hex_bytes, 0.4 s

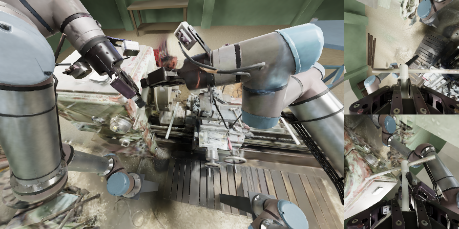R -82 210 250, -93 31 18, -36 -68 -64, 35. L -112 252 218, 50 76 -41, -20 56 80, 18. Camera 1162, -6 83 55, 100 7 0

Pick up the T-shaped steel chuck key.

7FF7FF8028078017F0FE98058007FB800800800FF1
